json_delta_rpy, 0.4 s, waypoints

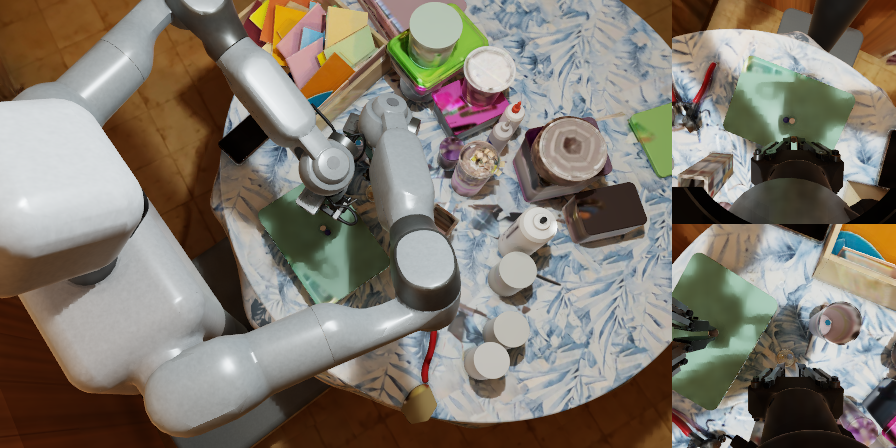R 506 2 76, 0 0 -100, 86 51 0, 22. L 369 -5 113, 0 0 -100, -35 94 0, 12. Camera 150 -333 1393, 16 22 -96, 81 -59 0

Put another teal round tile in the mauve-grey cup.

{"right": {"position": {"x": -5.5, "y": -8.3, "z": 3.6}, "rotation": {"roll": 0.1, "pitch": -0.1, "yaw": 0.0}, "grip": 0.24}, "left": {"position": {"x": 4.0, "y": 100.4, "z": 14.4}, "rotation": {"roll": -0.1, "pitch": -0.3, "yaw": 1.4}, "grip": 0.08}}
